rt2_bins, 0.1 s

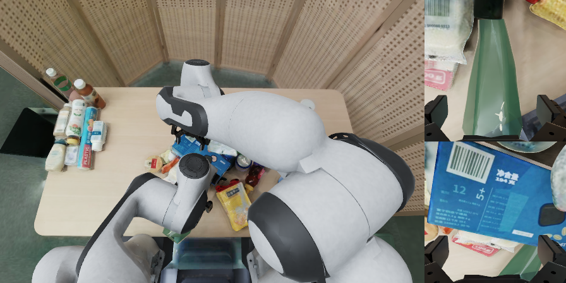R 395 69 144, -42 12 -90, -29 -96 1, 85. L 191 49 121, -15 9 -99, -54 -84 1, 85. Camera 122 -21 902, 36 1 -93, 2 -100 0

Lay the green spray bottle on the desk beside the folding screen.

0 126 128 120 128 128 127 0 125 130 117 130 133 127 0
